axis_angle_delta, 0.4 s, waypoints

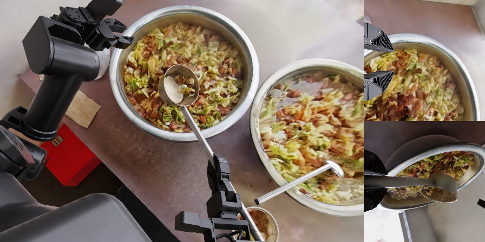R 306 4 235, 63 66 -40, 54 0 84, 20. L 404 454 287, 62 4 -79, -22 -95 -22, 32. Camera 171 10 962, 21 19 -96, 67 -74 0

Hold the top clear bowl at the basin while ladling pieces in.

right position: 1.5 -3.4 2.9; rotation: 0.09 -0.09 0.99 8.7; gripper: 0.0
left position: -5.8 12.7 -2.9; rotation: -0.32 -0.27 0.91 20.4; gripper: 4.1
